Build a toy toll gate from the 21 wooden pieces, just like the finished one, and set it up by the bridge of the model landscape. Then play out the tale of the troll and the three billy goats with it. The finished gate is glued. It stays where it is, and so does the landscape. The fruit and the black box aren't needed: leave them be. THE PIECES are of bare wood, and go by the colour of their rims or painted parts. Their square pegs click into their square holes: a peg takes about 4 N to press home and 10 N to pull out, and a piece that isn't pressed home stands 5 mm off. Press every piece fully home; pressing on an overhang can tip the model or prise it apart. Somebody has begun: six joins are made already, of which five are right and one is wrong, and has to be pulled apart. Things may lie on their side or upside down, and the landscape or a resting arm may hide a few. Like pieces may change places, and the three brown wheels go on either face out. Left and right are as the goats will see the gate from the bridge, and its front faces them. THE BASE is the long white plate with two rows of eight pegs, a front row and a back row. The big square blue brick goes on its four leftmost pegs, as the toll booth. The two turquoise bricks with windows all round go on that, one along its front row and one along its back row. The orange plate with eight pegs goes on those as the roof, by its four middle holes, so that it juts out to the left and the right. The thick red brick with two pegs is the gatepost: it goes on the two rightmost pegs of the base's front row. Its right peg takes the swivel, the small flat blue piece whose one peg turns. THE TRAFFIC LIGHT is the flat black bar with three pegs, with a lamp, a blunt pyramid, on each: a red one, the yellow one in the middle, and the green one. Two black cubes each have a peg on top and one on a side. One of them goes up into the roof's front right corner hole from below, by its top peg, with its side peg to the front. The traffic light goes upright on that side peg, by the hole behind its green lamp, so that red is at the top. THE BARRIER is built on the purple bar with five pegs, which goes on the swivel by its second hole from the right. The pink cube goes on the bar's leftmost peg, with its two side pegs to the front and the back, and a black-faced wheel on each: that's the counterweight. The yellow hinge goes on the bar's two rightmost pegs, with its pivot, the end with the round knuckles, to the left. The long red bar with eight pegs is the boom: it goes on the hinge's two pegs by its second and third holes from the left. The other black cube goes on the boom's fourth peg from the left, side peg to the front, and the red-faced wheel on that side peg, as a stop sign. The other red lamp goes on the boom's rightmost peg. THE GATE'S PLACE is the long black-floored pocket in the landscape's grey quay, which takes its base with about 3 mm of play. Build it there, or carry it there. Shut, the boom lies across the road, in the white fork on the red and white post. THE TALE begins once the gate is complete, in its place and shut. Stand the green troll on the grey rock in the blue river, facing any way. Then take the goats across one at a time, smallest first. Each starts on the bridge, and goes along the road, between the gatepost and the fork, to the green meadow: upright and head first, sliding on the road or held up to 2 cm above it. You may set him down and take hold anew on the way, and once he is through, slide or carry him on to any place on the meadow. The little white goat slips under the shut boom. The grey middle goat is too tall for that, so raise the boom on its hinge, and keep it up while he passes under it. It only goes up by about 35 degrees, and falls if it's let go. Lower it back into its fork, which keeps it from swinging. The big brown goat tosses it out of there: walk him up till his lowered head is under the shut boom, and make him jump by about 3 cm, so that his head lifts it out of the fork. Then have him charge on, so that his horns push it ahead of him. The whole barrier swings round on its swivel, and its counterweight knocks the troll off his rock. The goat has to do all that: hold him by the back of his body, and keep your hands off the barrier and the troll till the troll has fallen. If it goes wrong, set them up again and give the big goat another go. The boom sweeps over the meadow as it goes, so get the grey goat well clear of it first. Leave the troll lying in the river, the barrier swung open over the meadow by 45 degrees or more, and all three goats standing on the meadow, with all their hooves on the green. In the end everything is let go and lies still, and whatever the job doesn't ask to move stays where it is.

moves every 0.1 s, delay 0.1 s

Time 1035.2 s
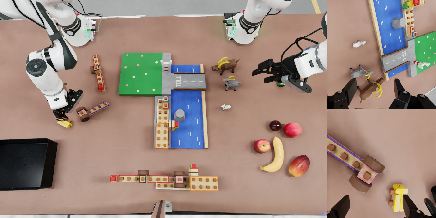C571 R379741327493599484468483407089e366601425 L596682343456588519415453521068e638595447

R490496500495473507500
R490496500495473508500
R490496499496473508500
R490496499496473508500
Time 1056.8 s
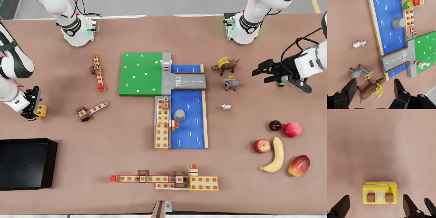C571 R326755335500600501502501400089e327610423 L596682343456588519415453521068e638595447

R500509495
R500506495
R500506496
R500507496
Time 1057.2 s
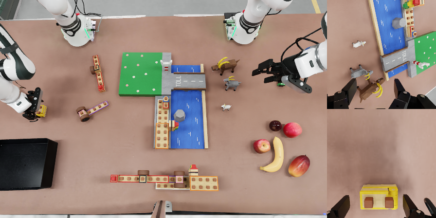C571 R326758335500600501502501400089e326612421 L596682343456588519415453521068e638595447

R500506496
R500504496
R500502496
R500500496
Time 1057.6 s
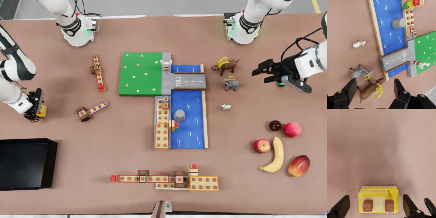C571 R326759335500600501502501400089e325613420 L596682343456588519415453521068e638595447

R500499497
R500499497
hold
hold
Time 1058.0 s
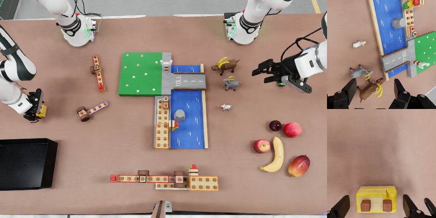C571 R326759334500600500502500400089e325613420 L596682343456588519415453521068e638595447

hold
R500500501500500500460
R500500501500500500460
R500500501500500500460
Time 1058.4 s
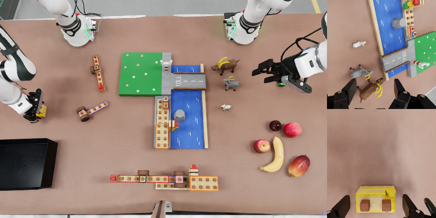C571 R326759334500600500502500400080e325613420 L596682343456588519415453521068e638595447

R500500501500500500460
R500500501500500500460
R500500501500500500460
R500500501500500500460
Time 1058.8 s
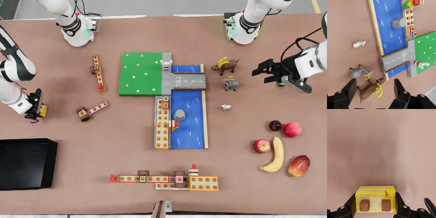C571 R326759334500600500501500400063e325613420 L596682343456588519415453521068e638595447

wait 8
R500493501
R500486501
R501479501
R501472501
R505467503
R509465507502501500490
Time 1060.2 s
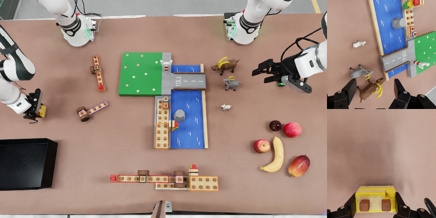C571 R327757332501600498501498400063e326612421 L596682343456588519415453521068e638595447

R522466512503505501490
R534468515503508501490
R532473516503508501490
R535477518503511502490
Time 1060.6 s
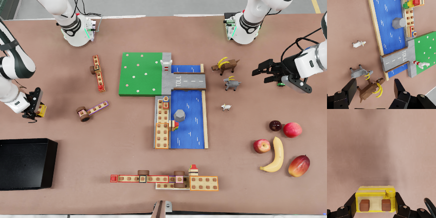C571 R333750331502600497496497400063e330608424 L596682343456588519415453521068e638595447

R537479518503513502490e544479513
R542480517503515501490e546480512
R533483514502512502490
R533483513502513503490
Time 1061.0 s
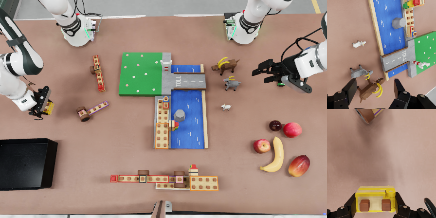C571 R345746334503600498484499401063e338604425 L596682343456588519415453521068e638595447

R534484513502515502490
R540484513502517501490
R545484513501518501490
R547484513501519502490
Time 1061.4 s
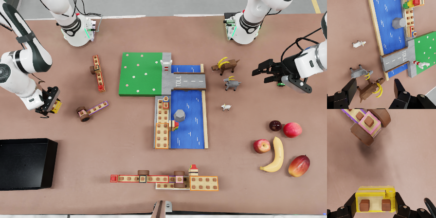C571 R356744335502600498470499405063e345602426 L596682343456588519415453521068e638595447

R545484514501518502490
R545485513501519502490
R544485513501519501490
R542486513501518501490
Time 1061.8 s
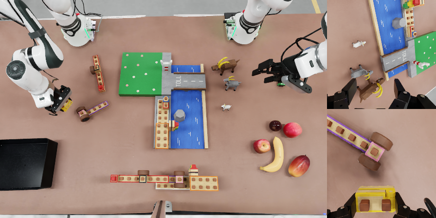C571 R373741337502600498451499413063e352600427 L596682343456588519415453521068e638595447

R543486513502518501490
R544486513502518501490
R544487513502518501490
R545487512502518501490
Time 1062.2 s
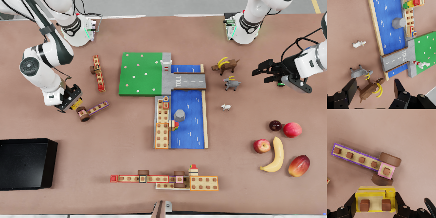C571 R385740338502600497437499422063e356600428 L596682343456588519415453521068e638595447

R546488512502518501490e524496508
R547488510502518501490e522497506
R534488508502513502490
R532491506502512501490
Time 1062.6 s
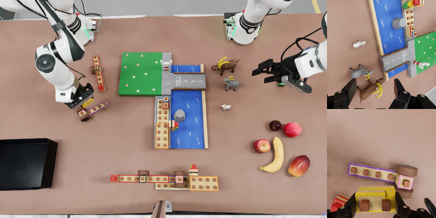C571 R399739341502600497425500434063e360600427 L596682343456588519415453521068e638595447

R527495505502511501490
R526499504502511501490
R523501504502508501490
R517507502502505501490
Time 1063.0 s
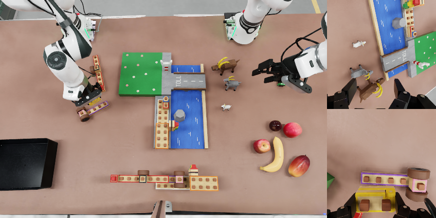C571 R408738342501600496418499443063e363600427 L596682343456588519415453521068e638595447

R510512500503503500490
R505514498503503500490
R504514497502502499490
R505512496
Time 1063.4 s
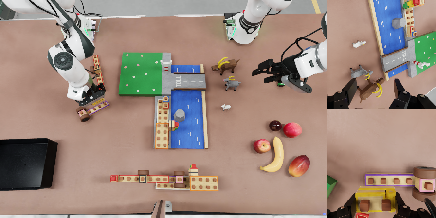C571 R410741344500600497415498447063e363601424 L596682343456588519415453521068e638595447

R506511496
R506509496501501499490
R506508496
R506505496
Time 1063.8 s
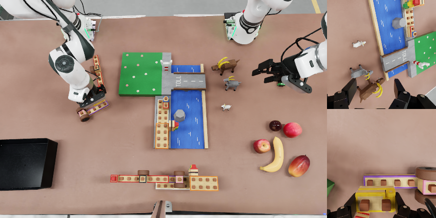C571 R410745344501600498415499448063e361603421 L596682343456588519415453521068e638595447

R505503496
R505501496
R504500496
R504499496
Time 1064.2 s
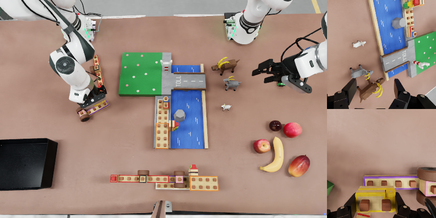C571 R410746343501600498414500448063e361603419 L596682343456588519415453521068e638595447

R504499496
R504499497
R503500498
hold
hold
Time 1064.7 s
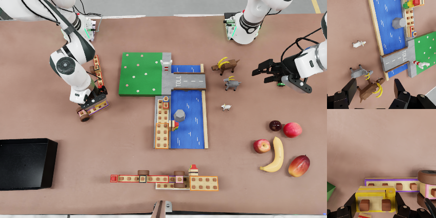C571 R412746342502600498414500448063e361604419 L596682343456588519415453521068e638595447

R498500501
R498500502
R498499502
R499499502
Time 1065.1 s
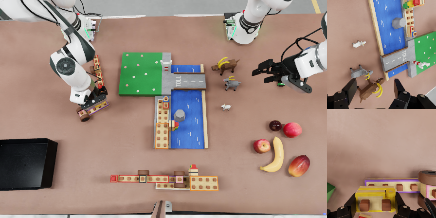C571 R412746342502600498414501448063e361604418 L596682343456588519415453521068e638595447

hold
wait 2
R500503500
R500507499
R500508499500501501490
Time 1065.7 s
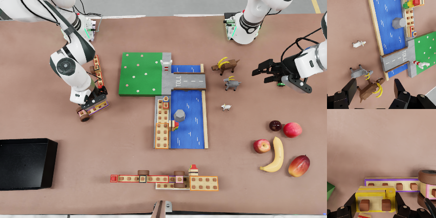C571 R411746343501600498415500448063e361604418 L596682343456588519415453521068e638595447

R501510500
R502512499
R502512499
R502512498
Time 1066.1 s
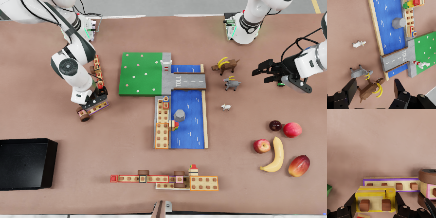C571 R411748343499600499414499449063e361605417 L596682343456588519415453521068e638595447

R503511498
R503509497
R504506497
R504504497
